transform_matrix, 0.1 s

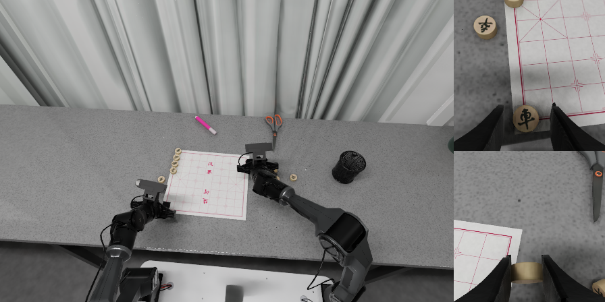R 419 -30 62, 73 11 -68, 15 -99 0, 25. L 233 285 51, 57 -10 -81, -18 -98 0, 36. Camera -116 43 905, 56 3 -82, 6 -100 0
right matrix: 0.668 0.152 0.729 0.419 0.101 -0.988 0.114 -0.030 0.738 -0.002 -0.675 0.062; gripper: 0.025
left matrix: 0.799 -0.175 0.575 0.233 -0.142 -0.985 -0.102 0.285 0.584 0.000 -0.812 0.051; gripper: 0.036

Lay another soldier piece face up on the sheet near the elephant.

right matrix: 0.660 0.160 0.734 0.420 0.104 -0.987 0.122 -0.029 0.744 -0.004 -0.668 0.064; gripper: 0.018
left matrix: 0.799 -0.175 0.575 0.233 -0.142 -0.985 -0.103 0.285 0.584 0.000 -0.812 0.051
